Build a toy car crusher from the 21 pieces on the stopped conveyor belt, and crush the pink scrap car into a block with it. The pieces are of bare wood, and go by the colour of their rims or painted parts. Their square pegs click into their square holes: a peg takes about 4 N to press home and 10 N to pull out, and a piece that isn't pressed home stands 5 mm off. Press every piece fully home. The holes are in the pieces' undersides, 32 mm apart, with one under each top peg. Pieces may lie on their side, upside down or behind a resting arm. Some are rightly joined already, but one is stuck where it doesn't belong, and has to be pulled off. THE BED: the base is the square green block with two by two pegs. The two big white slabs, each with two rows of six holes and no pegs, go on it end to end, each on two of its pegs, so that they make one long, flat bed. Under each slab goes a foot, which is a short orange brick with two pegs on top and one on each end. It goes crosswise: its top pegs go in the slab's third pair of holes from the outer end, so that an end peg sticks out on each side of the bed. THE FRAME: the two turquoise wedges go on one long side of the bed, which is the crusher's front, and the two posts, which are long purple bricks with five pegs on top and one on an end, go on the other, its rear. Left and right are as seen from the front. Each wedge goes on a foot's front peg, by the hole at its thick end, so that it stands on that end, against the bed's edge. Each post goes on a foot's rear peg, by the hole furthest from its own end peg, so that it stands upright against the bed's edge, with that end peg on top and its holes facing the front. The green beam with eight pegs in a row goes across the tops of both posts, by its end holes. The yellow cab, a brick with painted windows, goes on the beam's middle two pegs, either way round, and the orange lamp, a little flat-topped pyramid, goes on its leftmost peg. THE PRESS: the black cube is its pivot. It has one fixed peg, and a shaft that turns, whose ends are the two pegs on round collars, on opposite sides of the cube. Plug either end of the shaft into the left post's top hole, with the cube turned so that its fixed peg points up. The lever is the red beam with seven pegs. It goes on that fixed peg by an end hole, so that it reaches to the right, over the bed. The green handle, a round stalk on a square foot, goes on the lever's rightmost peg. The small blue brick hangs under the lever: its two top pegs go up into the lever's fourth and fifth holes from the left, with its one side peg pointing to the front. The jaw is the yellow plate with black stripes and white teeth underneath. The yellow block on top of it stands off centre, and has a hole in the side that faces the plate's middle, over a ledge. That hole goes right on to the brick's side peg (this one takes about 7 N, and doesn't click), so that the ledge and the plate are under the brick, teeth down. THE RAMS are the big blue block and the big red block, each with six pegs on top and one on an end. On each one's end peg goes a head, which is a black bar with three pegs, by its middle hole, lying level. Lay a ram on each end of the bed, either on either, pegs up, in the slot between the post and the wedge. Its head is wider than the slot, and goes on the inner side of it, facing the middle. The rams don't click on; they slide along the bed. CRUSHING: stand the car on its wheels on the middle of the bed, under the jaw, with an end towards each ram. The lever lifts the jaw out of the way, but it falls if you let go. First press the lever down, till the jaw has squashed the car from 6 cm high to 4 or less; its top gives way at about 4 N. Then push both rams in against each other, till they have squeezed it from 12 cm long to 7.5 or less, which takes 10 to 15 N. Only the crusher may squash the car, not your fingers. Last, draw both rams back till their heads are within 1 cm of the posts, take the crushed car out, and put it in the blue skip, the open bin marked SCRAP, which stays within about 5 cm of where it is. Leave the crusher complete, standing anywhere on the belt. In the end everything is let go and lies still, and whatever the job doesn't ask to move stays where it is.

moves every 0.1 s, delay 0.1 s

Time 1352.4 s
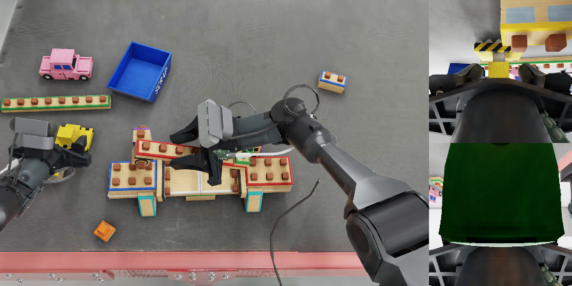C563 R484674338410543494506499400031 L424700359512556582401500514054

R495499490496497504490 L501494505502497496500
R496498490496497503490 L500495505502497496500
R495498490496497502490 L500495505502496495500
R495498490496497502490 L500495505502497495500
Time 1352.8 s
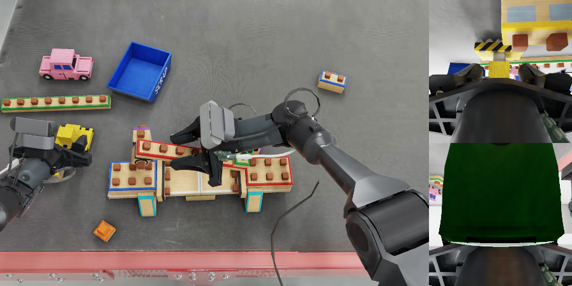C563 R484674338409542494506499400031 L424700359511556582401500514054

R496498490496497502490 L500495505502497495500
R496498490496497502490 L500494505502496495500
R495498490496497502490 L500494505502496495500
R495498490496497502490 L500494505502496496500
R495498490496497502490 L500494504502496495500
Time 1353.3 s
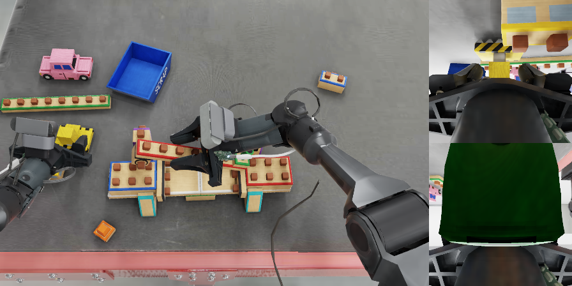C563 R484674338409542494506499400031 L424700359511556582401500514054

R495498490496497502490 L500494504502497495500
R496498490496497502490 L500494504501497495500
R496498491497497502490 L500494504502497496500
R497498492497498502490 L499494505502496495500
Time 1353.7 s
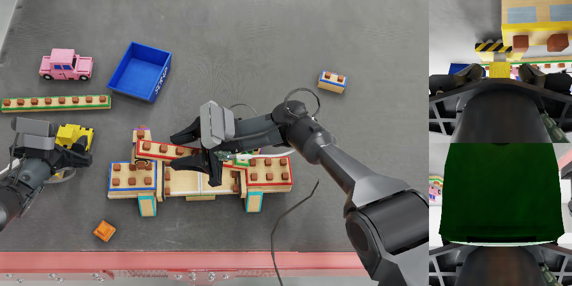C563 R484674337409541494506498400031 L425700359512556582401499515054

R497498492498498502490 L499494505502496495500
R497498492498498501490 L499494505502496495500
R497498492498497501490 L499494505502496495500
R497498493498497501490 L499494505502496495500
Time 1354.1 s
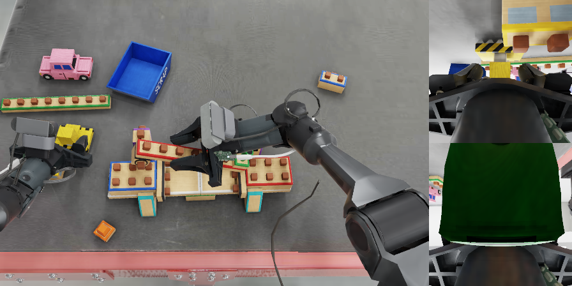C563 R484674337409541494506497400031 L425700359512556582401499515054

R497498493498497501490 L499494505502496495500
R498497493498498501490 L499494505502496495500
R497498493498498501490 L499494504502497496500
R497498493498497501490 L500495504501498497500
R497498493498497501490 L500497502
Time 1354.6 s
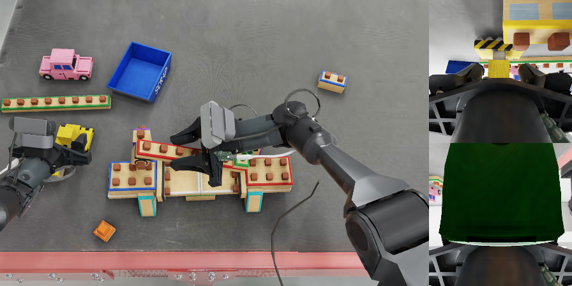C563 R484674337409541494506497400031 L424699360511555583401502512054

R497498493498498501490 L500498502
R497497493499498501490
R497497493499497501490
R497498493498497501490
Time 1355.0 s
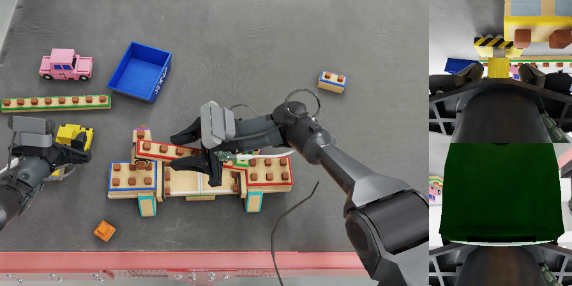C563 R484674337409541494506497400031 L424699360511555583401503511054

R497497493499498501490
R497497495499498501490 L501501498500501503500
R497496498498497501490 L502503496500502505500
R497496498498497501527 L502503496500502505500
R497496497499498501527 L501504496499501503500
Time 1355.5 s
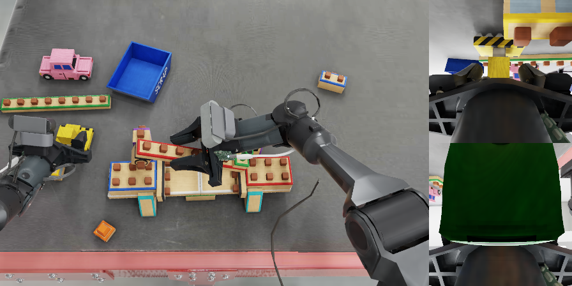C563 R484675337409541493506496400033 L424699361511554583401501512054

R497495496500498501521 L501504496
R495481499503499504500 L501503496
R494476501503500505500 L501503496
R494476501503500505500 L500503496
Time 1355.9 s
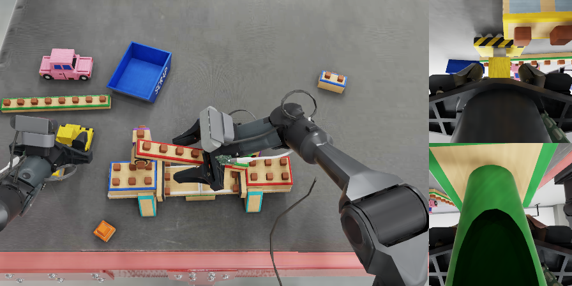C563 R485680336411545489508492401056 L425699361511554583401500513054

R494476501504500505500 L500503496
R494476501504500506500 L500503496
R494476501504500506500 L500503496
R494476501504499505500 L500503496
R494476500504499505500 L500503496
R494476501504500506500 L500503496
R494476501504500506500 L500502497
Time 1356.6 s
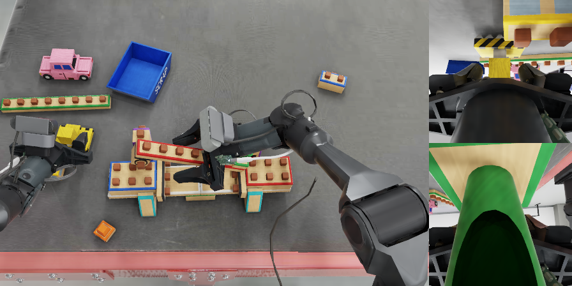C563 R485680336411545489508492401056 L425699360511555583401500513054

R494476500504499505500
R494476500504499505500
R494476501504500506500
R494476501504500506500
R494476501504499505500
R494476500504500505500
R494476500504500506500
R500500500500500500500 L500500500
hold
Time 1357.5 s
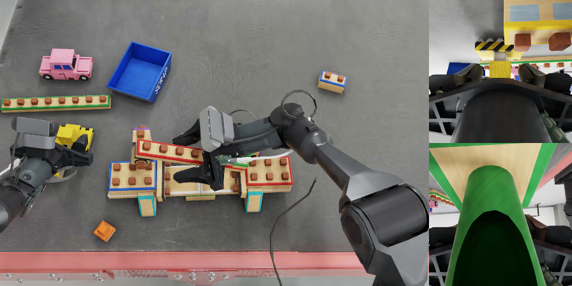C563 R485681336411545489508492401056 L425700360510556582401499513054

R499497500
R496489499501500503500
R496488499501500503500
R495479500501499503500 L500500500500500500460
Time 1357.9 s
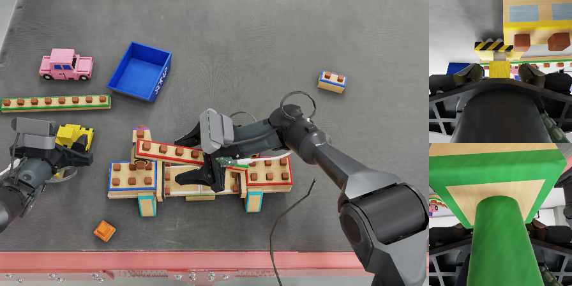C563 R486683336412547489508491401056 L425700360510556582401499513054

R495470501501500503500 L500500501500500500460
R496460502502501503500 L500500501500500500461
R497450502503502505500 L500500500500500500470
R497440502505503506500 L500500501500500500470
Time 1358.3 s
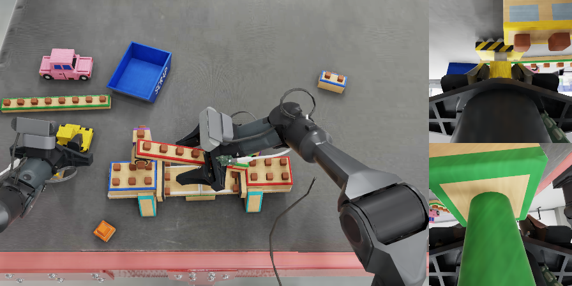C563 R487683336414550488506487401056 L425700360510556582401499513031

R496435502506503507500 L500500500500500500470
R496439501506503508500
R497445500506503507500
R497449500506503507500
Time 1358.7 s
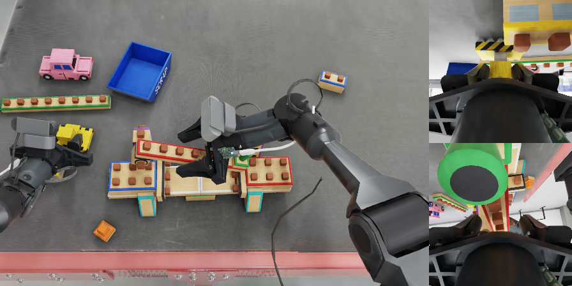C563 R488675337414550492501486401056 L425700360510556582401499513031

R497451501507503507500
R497453502507503507500
R496455502507503507500
R497455502507503507500
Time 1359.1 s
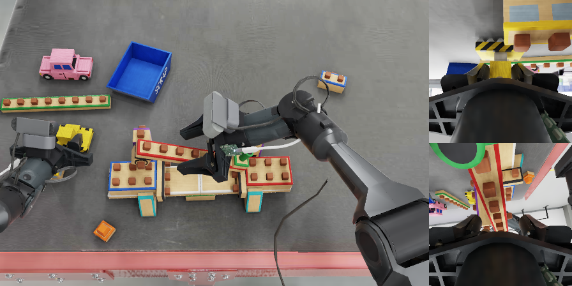C563 R488671337414551494498485401056 L425700360510556582401499513031

R497455503508503508500
R497455504508503508500
R496459503508502507500
R495461503507502507500
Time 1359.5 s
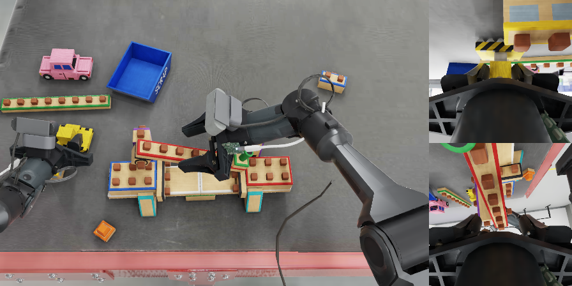C563 R489668337414550495497486401056 L425700360510556582401499513031

R495463503507502507500
R494463503507501507500
R494463503508501507500
R494463503508501507500
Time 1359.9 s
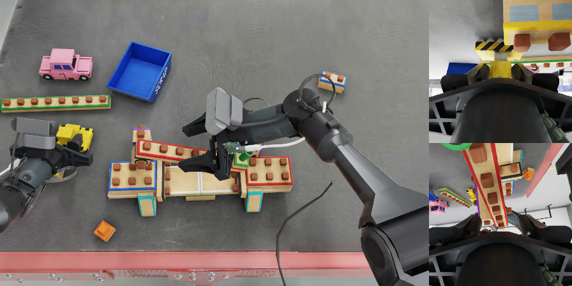C563 R489668337414551496496485401056 L425700360510556582401499513031

R494464503508501507500
R494464503508501507500
R494464503508501507500
R494464503508501507500
R494464503507501507500
R495469503506501507500
R496480502503501505500
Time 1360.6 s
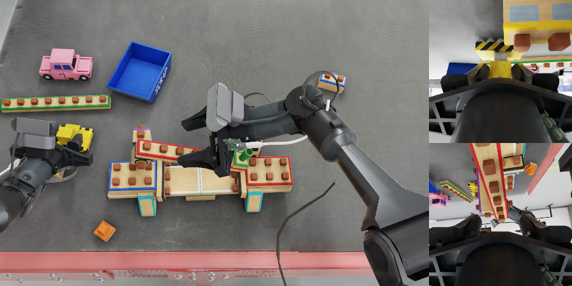C563 R489663337413549498496489401056 L425700360510556582401499513031

R497486501502501504500
R497487500502500503500
R497488500502500503500
R497488501502501504500
R497488501502501503500
R497488501502500503500
R497488501502500503500
R497488501502501503500
R497489500502501503500
R497489501501501503500
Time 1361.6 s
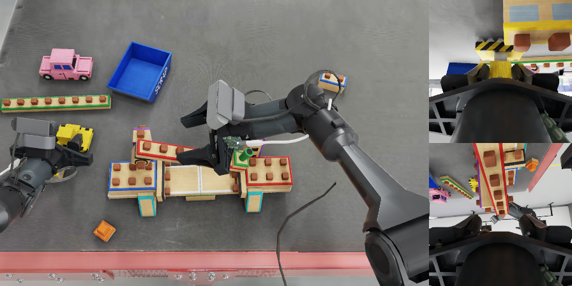C563 R489662338412548499496490401056 L425700359510556582401499513031

R498489501501501503500
R498490501501501503500
R497490501502500503500
R497489501502500503500
R497490501501501503500
R497490501501501503500
R497490501501500503500
R497490501501500503500
R500489504501502503500 L500496499
R502489508501504503500 L500491498
R505488511501506503500 L500484495
R507488513502508503500 L500478494
R509487517502510504500 L504474493502501498490
R511487518501511504500 L507472493504502497490
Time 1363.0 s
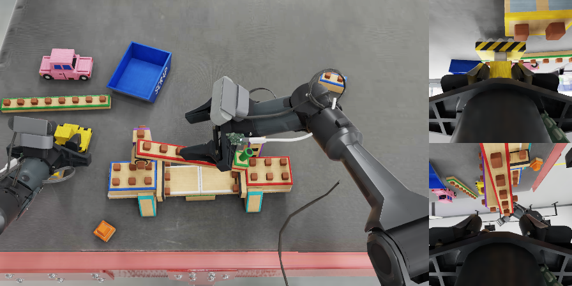C563 R491661340412548503491491401056 L425696358511556582401499514031

R514488520500512504500 L509472492507502496490
R515488521500513503500 L511474490508503495490
R517488522501514503500 L513475489509503494490
R519488522501515503500 L514474489510504494490
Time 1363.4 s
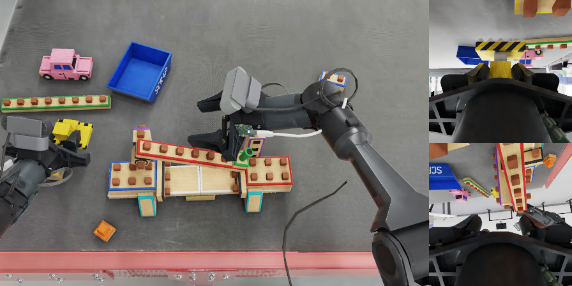C563 R496660348413547515478491403056 L429686354515548586401502517031

R521488522501515503500 L515474489510504494490
R521488523501516503500 L515474489510504494490
R522489523501516504500 L514474489510504494490
R522490523501516504500 L514475488510504494490
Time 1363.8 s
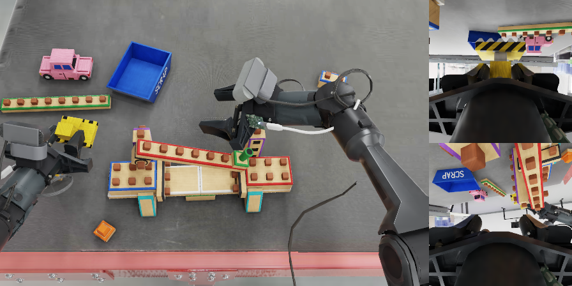C563 R503659354416547528464490407056 L433678350521538590402504521031

R523490522501516503500 L514475488510504494490
R524490522501515502500 L514475487510504494490
R525490521501516502500 L514475487510504493490
R525490521501516502500 L514476486510505493490
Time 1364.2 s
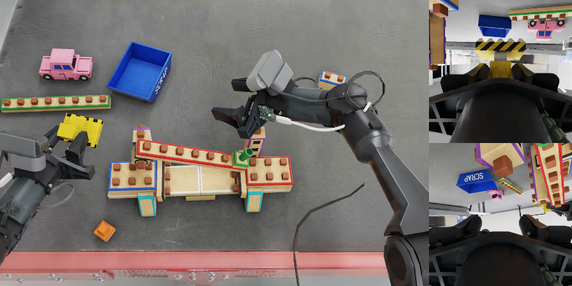C563 R510659360420546538452489413056 L437671346526528592403506525031

R526491521501516502500 L515477485510505493490
R526492521502516502500 L515477484510506493490
R527492520502516502528 L515478484510506493490
R527492519502516501528 L515478483510507493490
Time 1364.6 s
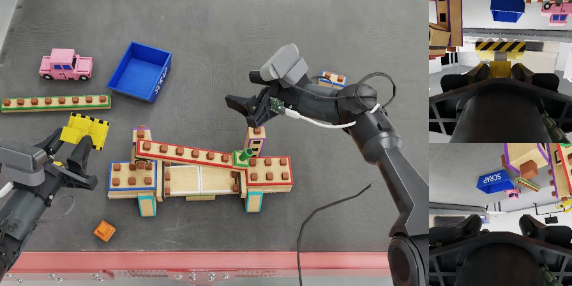C563 R517660366427547549439488421063 L442664341532516593405507532031

R528492519502516501515 L517479482510507493490
R529492518502516501500 L518479480509508492490
R529494518502516500500 L520481478508510492490
R530494518502516500500 L521481477508511492490
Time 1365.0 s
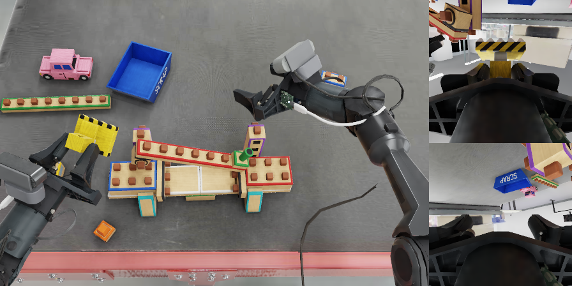C563 R525660372434547559429486431084 L448657334540504591409506540031

R529494517503516500500 L526485474506514493490
R529495515503516499500 L530488472504516493490
R523494512503512499500 L524493480502513494490
R522494512503512499500 L525499481498514495490
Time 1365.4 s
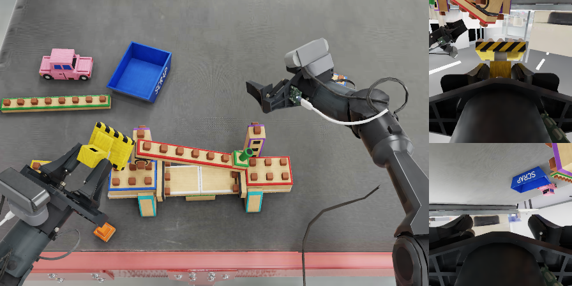C563 R533662377445548568419486444084 L458651324555494583417505556031

R524494512503513498500 L528504480496516497490
R521494511503512498500 L524506484495514497490
R524496512503513498500 L525512486492515499490
R527497512503514497500 L527517486488516501490
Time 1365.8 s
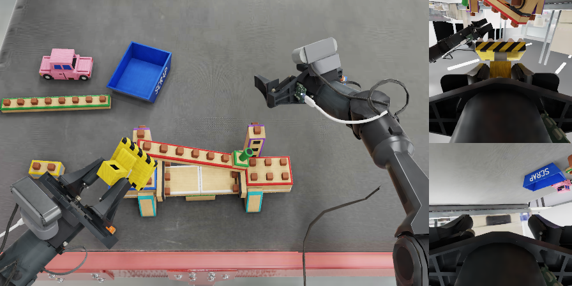C563 R538663379451548573414486451084 L466651317567495574426505567031

R530499513503515496500 L528523488485517503490
R532501514503516496500 L527527491483517505490
R532503515503516495500 L524530494482515507490
R532505515503516495500 L521533497480513509490
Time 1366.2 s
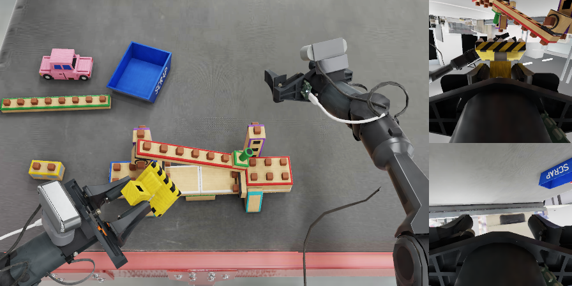C563 R545665383463548580407487465084 L477659310582509556443509582031

R532506515502516495500 L518535498481512510490
R532505514502516495500 L516536499482510511490
R532505515503517494500 L515535500484510511490
R532506515503516493500 L514533500486509510490
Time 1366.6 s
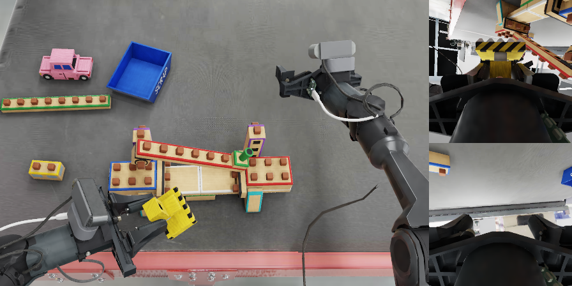C563 R552669386475549583403487478084 L483668306588527540455515588031

R532506515504516492500 L513530502489508509490
R532505514504515492500 L513527502491508508490
R531505515504515492500 L514524502493508506490
R530504515504515492500 L515522503495508505490
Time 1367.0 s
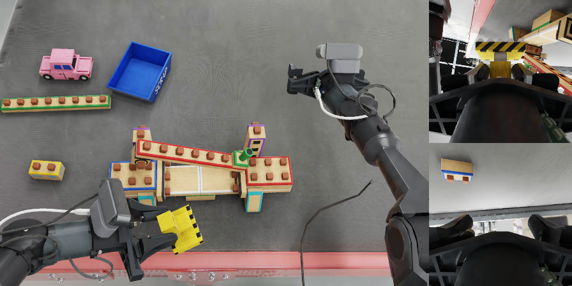C563 R561675390490551585401490494084 L487677303588540524467517593031

R528504516505515492500 L517519503497508503490
R528501517506515492500 L518516504500508501490
R527501517506514492500 L519513505503508499490
R526499516506513490500 L520510505504507497490
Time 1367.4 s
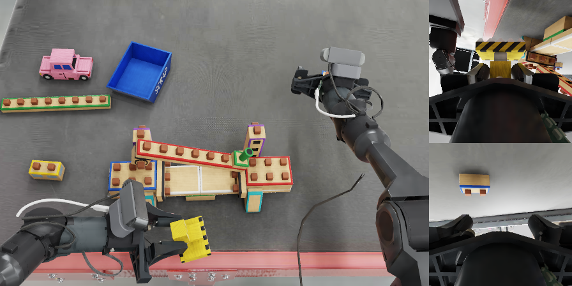C563 R568684393504553585401491510084 L492682300589545512479515597031

R520492513506509490500 L515506507502504496490
R517489512506508490500 L515503509503502495490
R516487512507507491500 L515502510503502494490
R516486511507506491500 L516502510504501494490
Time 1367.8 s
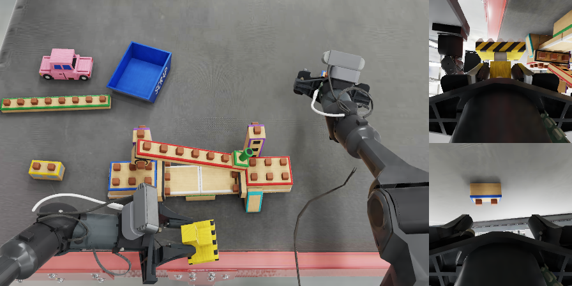C563 R573690396514554583403493521084 L497684300591542506491507599031

R513483510507505491500 L512502509502500495490
R512481510506504490500 L510501509501499495490
R512479510507503489500 L509500509500498495490
R512480509507503489500 L509500509500498495490
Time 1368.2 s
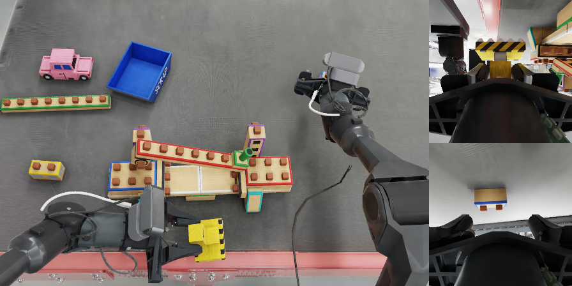C563 R575693396518554582404493526084 L500684300592539505494502600031

R512481509506503490500 L509500509500498495490
R511481510506503489500 L509500509500498495490
R510478510507502489500 L507500509499498496490
R509476508507502489500 L506499508498498497490
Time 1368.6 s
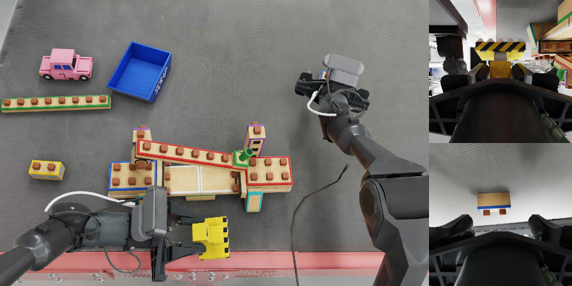C563 R576696397521555581405493529084 L502684301593536505496498600031

R508474508507501490500 L504499507497497497490
R507472508507500490500 L504500507496497497490
R507472508507500490500 L503501507496497498490
R507472508507500490500 L503501506496497498490
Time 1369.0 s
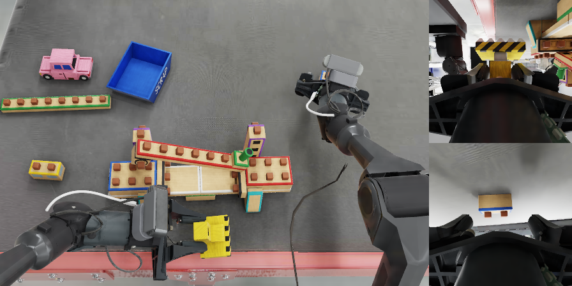C563 R577697397522555581405494530084 L502684301593536505496496600031

R507472508507500490500 L503501506496497498490
R507472508507500490500 L503501506496497498490
R507472507507500490500 L503501506496497498490
R506476506506499491500 L503501506496497498490
R504481504504499493500 L503500505497498498490
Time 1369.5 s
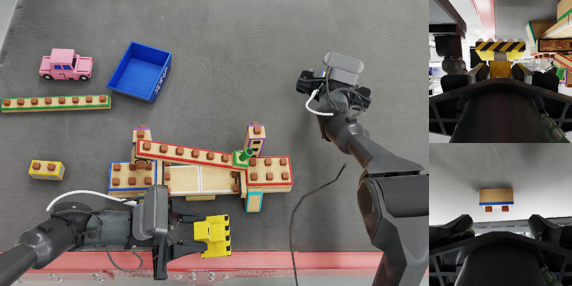C563 R578695398524552582405496530084 L502684302593535506495497600031

R503483503504499495500 L502500504
R503484503503500495500 L501499502
R503484503503500495500
R503484503503499495500
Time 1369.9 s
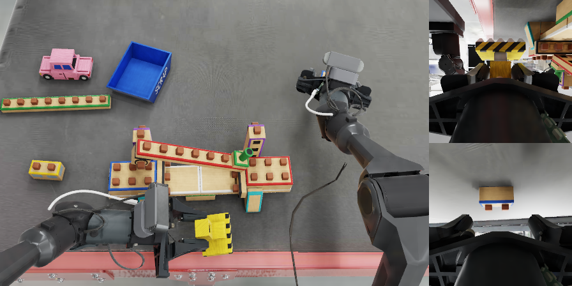C563 R578694398524552582405497530084 L503684303594535506494500600031

R503485502504500495500
R503485502504500495500
R504485502503500495500
R503486502503499495500
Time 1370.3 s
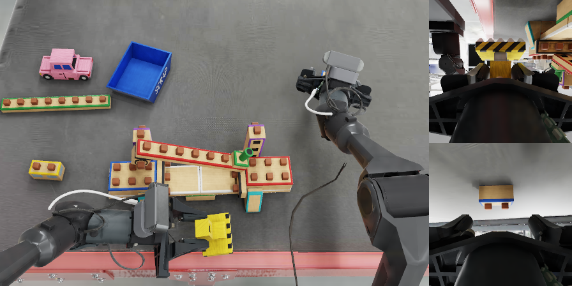C563 R578694399525551582405497530084 L503684303594534506494500600031

R503486502503499495500
R503486502503499496500
R503486502503499495500
R503486502503499495500
R503486502503499495500
R503486502503499495500
R503486502503500495500
R504487501503500496500
R503489501502500498500
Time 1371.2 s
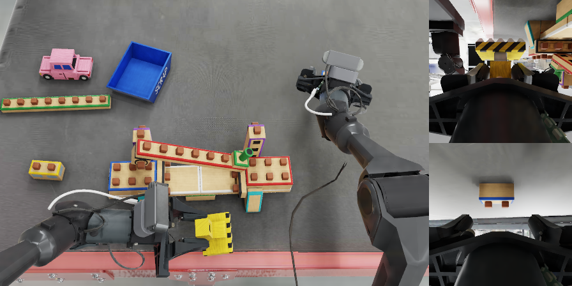C563 R578693399525550583404499529084 L503684303594534506494500600031

R502491501
R501493501
R501493501
R501493501
R501493501
R501493501
R501493501
R501493501
R501493501
R501493501
R501493501
R501493501
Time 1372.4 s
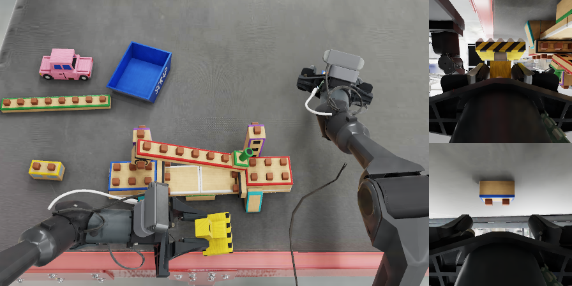C563 R578692399525549583404499529084 L503684303594534506494500600031

R500495501
R500497500
hold
hold
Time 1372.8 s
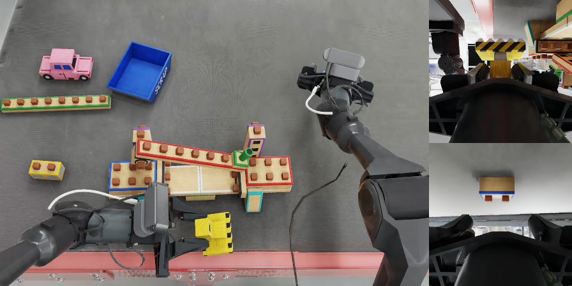C563 R578690399525548584404499529084 L503684303594534506494500600031

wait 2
R504510503
R507520506500502499500
R507527508
R509531508
R508525506
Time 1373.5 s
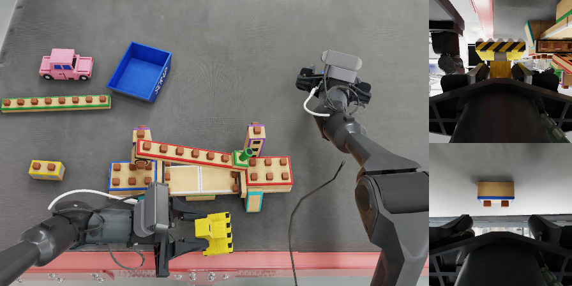C563 R578696401525548584404500529084 L503684303594534506494500600031

R509518507501502500500
R509513508
R510512508
R508509505
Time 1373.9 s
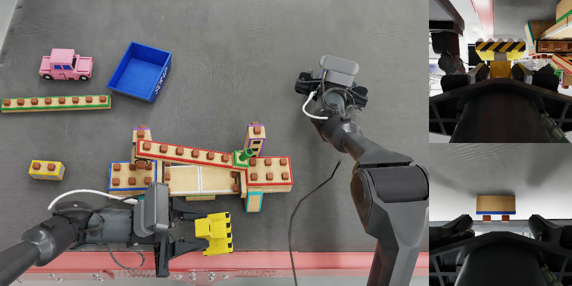C563 R579701403525548584404499529084 L503684303594534506494500600031

R508507504
R508506505
R509507507
R508506505
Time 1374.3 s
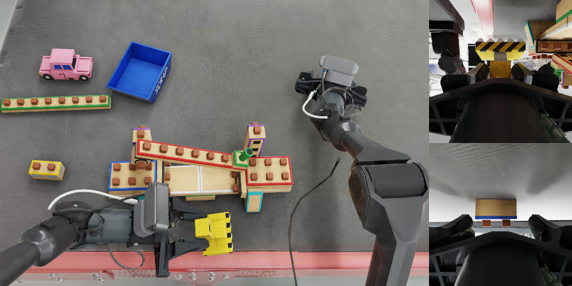C563 R580702405525548584404499529084 L503684303594534506494500600031

R508507504
R507506504
R506505503
R506504502
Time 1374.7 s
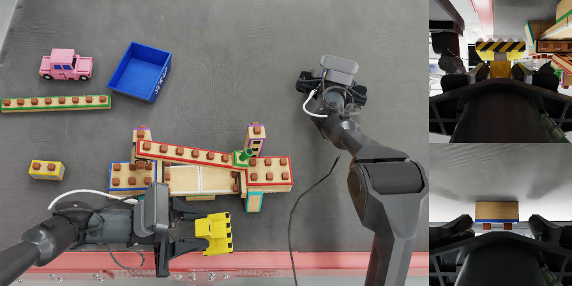C563 R580703406526548584405499530084 L503684303594534506494500600031

R505503501
R505503500
R505503500
R505503500
R505503500
R505503500
R504504500
R504503500
